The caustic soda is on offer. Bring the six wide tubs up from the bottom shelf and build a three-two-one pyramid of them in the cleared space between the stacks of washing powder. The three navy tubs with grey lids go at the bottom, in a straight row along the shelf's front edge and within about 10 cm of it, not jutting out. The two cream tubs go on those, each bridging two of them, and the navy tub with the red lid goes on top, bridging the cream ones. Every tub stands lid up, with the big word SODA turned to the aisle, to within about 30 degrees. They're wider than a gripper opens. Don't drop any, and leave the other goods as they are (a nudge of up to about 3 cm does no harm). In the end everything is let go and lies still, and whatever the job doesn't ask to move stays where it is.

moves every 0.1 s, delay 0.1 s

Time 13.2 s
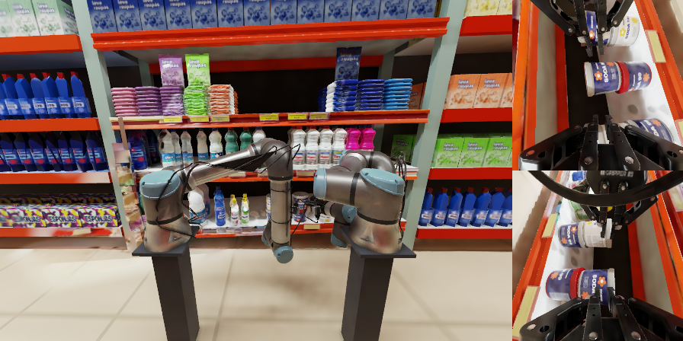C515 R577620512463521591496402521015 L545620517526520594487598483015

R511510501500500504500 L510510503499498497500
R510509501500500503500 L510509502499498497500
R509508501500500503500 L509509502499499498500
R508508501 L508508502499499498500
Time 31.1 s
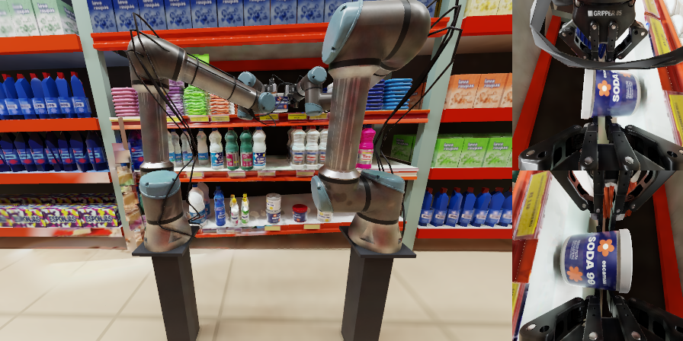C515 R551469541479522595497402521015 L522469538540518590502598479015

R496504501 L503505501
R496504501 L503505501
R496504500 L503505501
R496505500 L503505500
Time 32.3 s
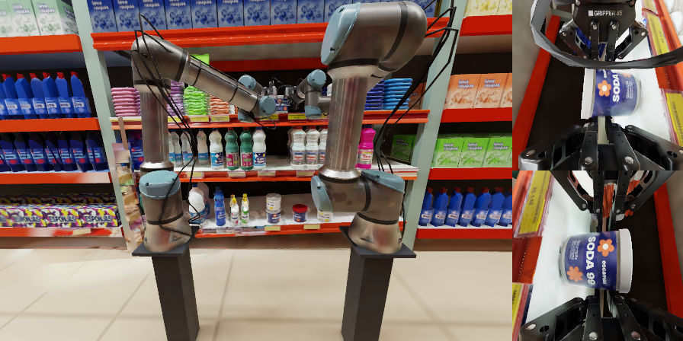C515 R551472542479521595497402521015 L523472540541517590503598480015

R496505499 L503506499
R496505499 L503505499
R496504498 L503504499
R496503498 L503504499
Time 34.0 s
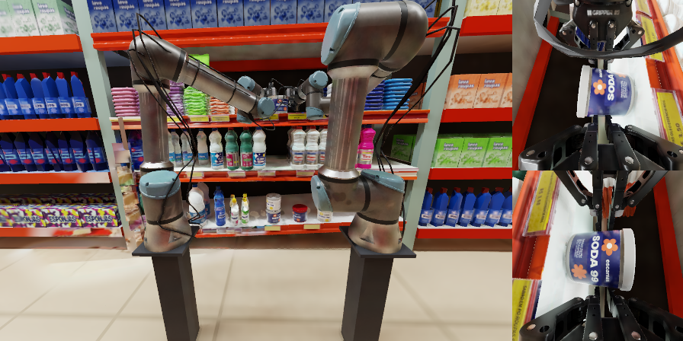C515 R552473541478521595497402521015 L522473538541518589502598479015

R504499477 L500499477
R504500476 L501499477
R504500475500501500500 L502500476
R504501475500502500500 L503500476
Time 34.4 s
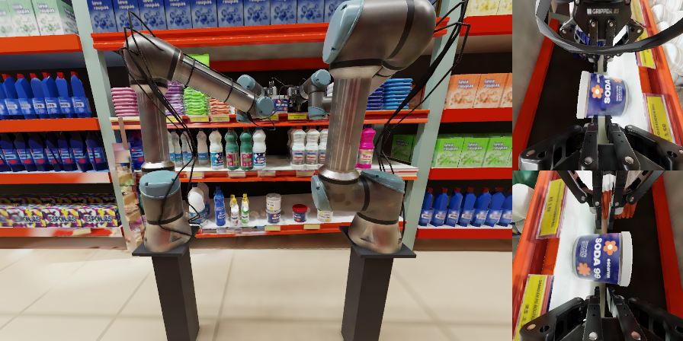C515 R553473536478521595497402521015 L522473532541518589502598479015

R504501474 L504500476
R504501475500503500500 L505500477
R504502475499503500500 L506501477499500500500
R504502475499504500500 L506502478
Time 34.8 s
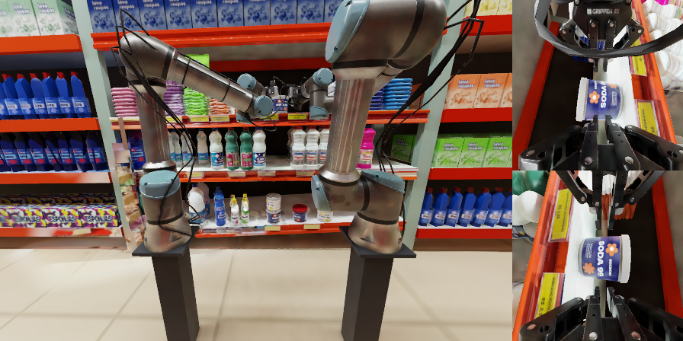C515 R554473530479521595497402521015 L524474527541518589502598479015

R504503474499504500500 L507503478498501500500
R503504474499504500500 L507503478
R503505475499504499500 L508504479
R503506475499504499500 L508505479498501500500
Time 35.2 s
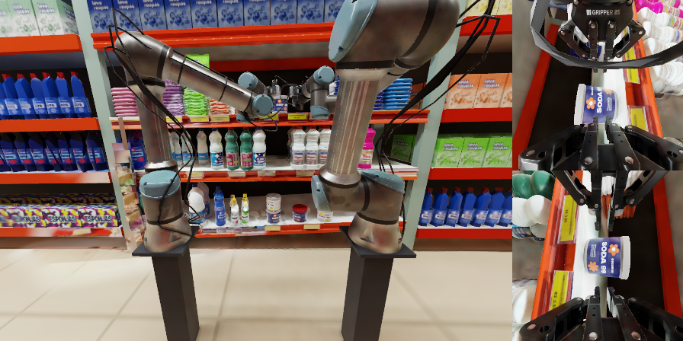C515 R555474524482522596498403522015 L525475522542519589502598478015

R504508476499504499500 L508508480499502500500
R504510477499504499500 L509510481
R504513478499505500500 L509512483499503500500
R504515480499505500500 L509513485499503499500
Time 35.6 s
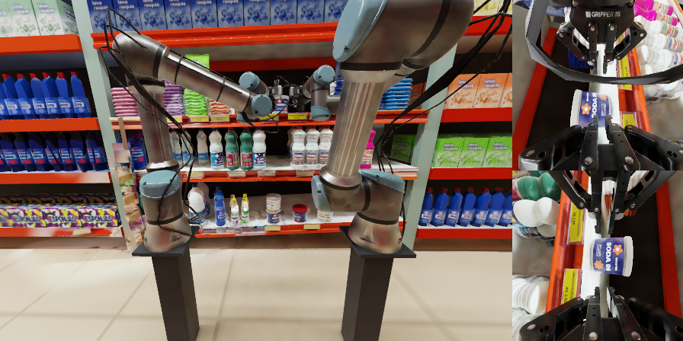C515 R556476519486523596498403523015 L528477517543520588501597477015

R504517482499505500500 L508515487499503499500
R504517483500504500500 L508517488499503499500
R504519485500504500500 L508519490499504500500
R504520487500504500500 L508521492500504500500
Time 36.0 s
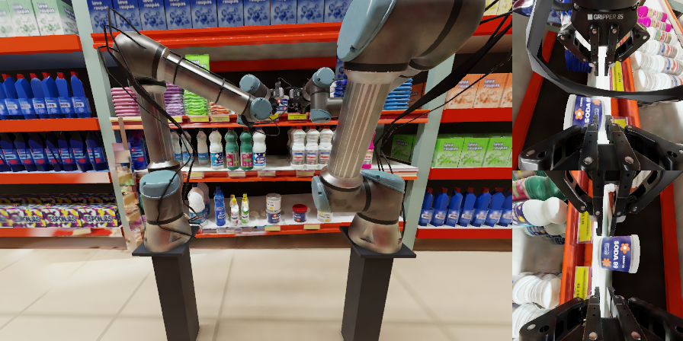C515 R557480515490524596498403524015 L530480514545521587501597476015

R504521488500504500500 L508522493500504500500
R504521490500504500500 L507522494500504500500
R504522491500504500500 L507523496500504500500
R504522492501504500500 L506523497500504500500
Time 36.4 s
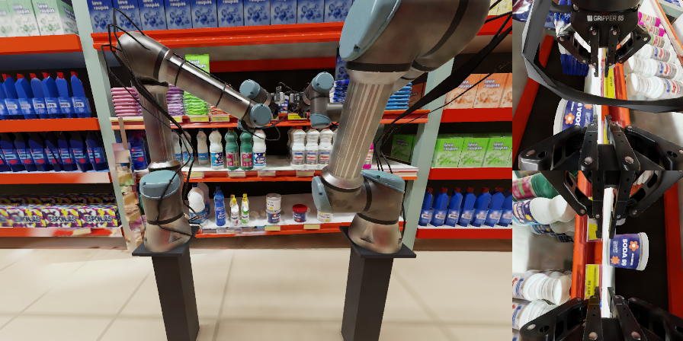C515 R558485512493524597499403524015 L532485512548521585501597476015

R504524493501504500500 L506524498501504500500
R505524494501504500500 L505524498501504500500
R505524494501503500500 L505524498501504500500
R505524494501503500500 L505524498501504500500
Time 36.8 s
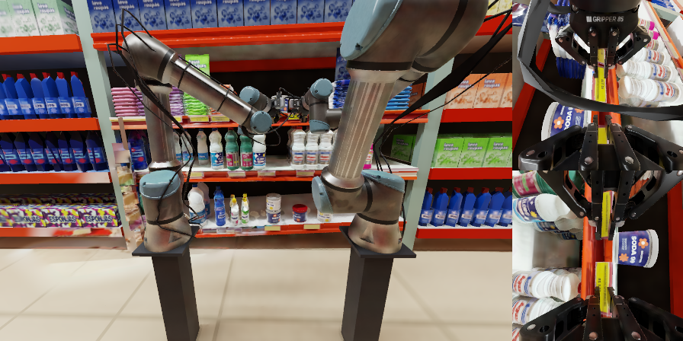C515 R559490510496524597500403524015 L534491511550521584500597476015

R504524494501503500500 L505524499501504500500
R504523494501503500500 L505523499501504500500
R504523495501503500500 L505523499501504500500
R504524495501504501500 L505523499501504500500
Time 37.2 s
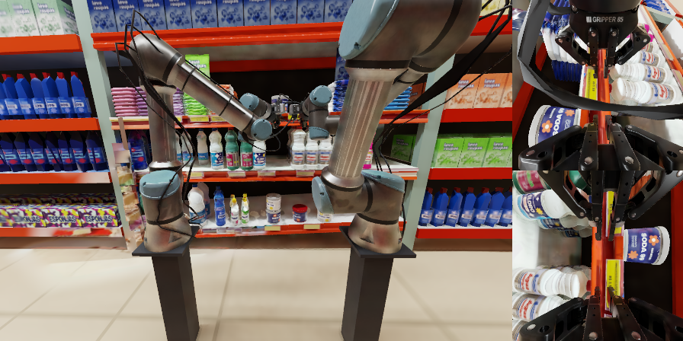C515 R560496509499523597500403523015 L535496511553520582499597477015

R504524495501504501500 L505523500501504500500
R504524495501504501500 L504524500501504500500
R504524496501503500500 L504524500501504500500
R504524496501503500500 L504524500501504500500
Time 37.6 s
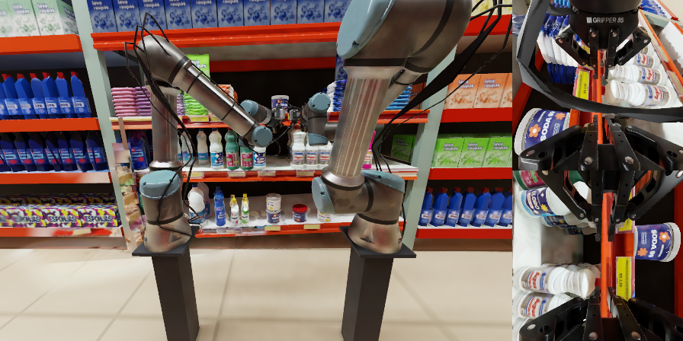C515 R561502508502522597502403522015 L536502511556519581498597478015

R504525496501503500500 L504524500501504500500
R504524496501503500500 L504523500501503500500
R504524496501503500500 L504523500501503500500
R504523496501503500500 L504523500501503500500
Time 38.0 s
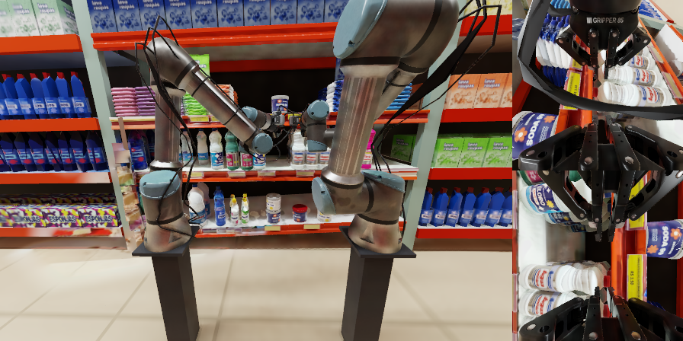C515 R562507508504522598502402522015 L538508511558519579498598478015

R503524496501503500500 L504524500501503500500
R503524496501503500500 L504524500501503500500
R503524496501503500500 L504524500501504500500
R504524496501503500500 L504524500501504500500
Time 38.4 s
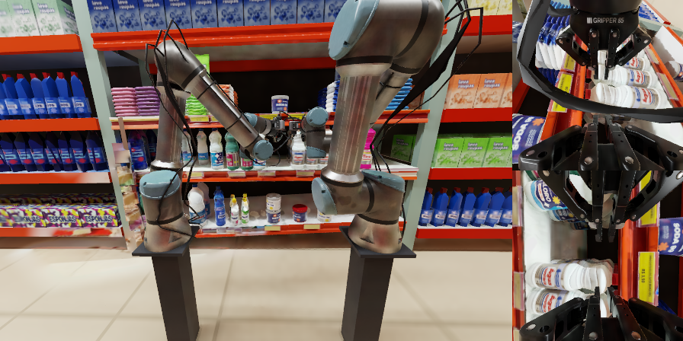C515 R563513507507521598502402521015 L539513511560518578497598479015

R504524496501503500500 L504524500501504500500
R504523496501503500500 L504523500501503500500
R504523496501503500500 L504523500501503500500
R503523496501503500500 L504524500501503499500
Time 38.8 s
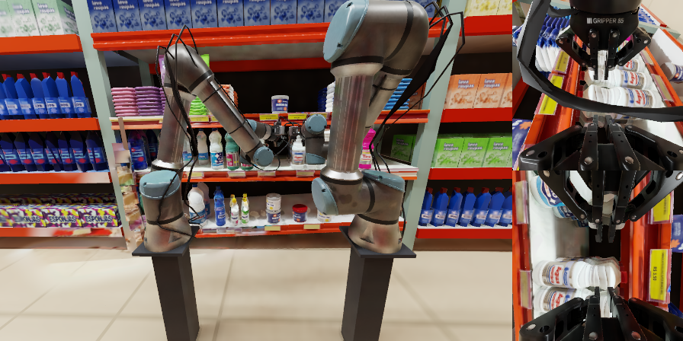C515 R564519506509520598503402520015 L540519511563518576497598480015

R503524496501503500500 L504524500501503499500
R504524496502503500500 L504524500502503499500
R504524496502503500500 L504524500502503500500
R504524496502503500500 L504524500502503500500
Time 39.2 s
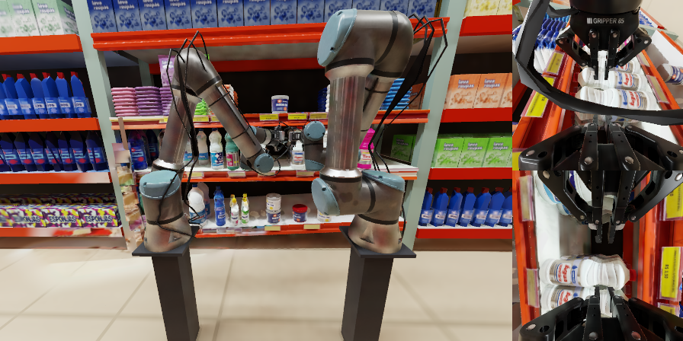C515 R565524506512519597503402519015 L541525511565516574497598481015

R504524496501503500500 L504524499501503500500
R504523496 L503523499501503500500
R504523496501503500500 L503523500501503500500
R504523496 L504523500501503500500
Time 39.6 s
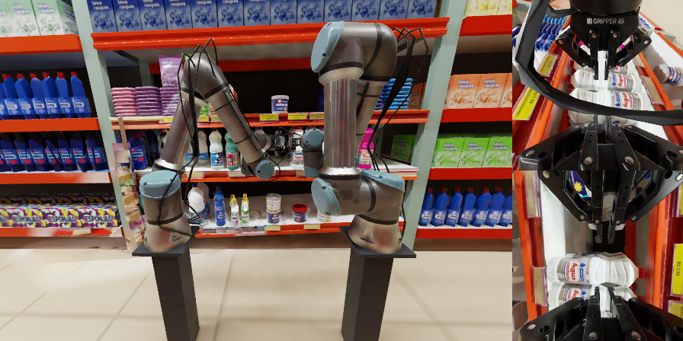C515 R566530505514518597503402518015 L542531511567516573497598482015

R504524497501503500500 L504524500501503500500
R504524497 L505524500501503500500
R504524497501503500500 L505523500501503499500
R505524497502503500500 L505523500502503499500
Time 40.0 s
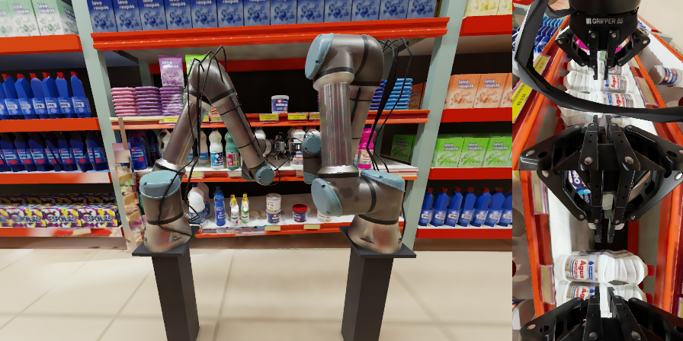C515 R567536505516518597504402517015 L544536511568515571496598483015

R505524497502503500500 L505523500502502499500
R505523497 L505522500502502500500
R505523497 L505522500
R505523497501502499500 L505522500501502500500
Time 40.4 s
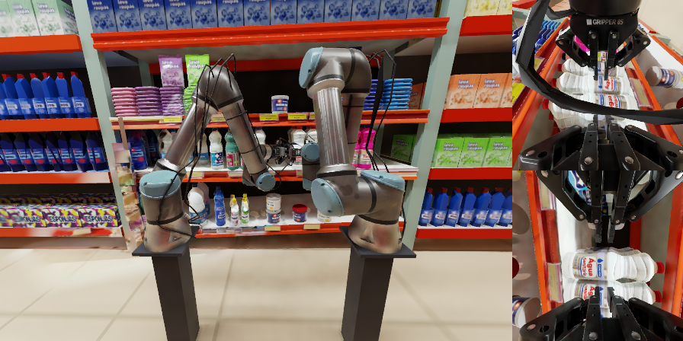C515 R568542504518516597504401516015 L545542510570514570496599484015

R506523497 L506523501
R506523497501502499500 L506523501501502499500
R506523497 L506523501
R507523498501502500500 L506523500501502499500
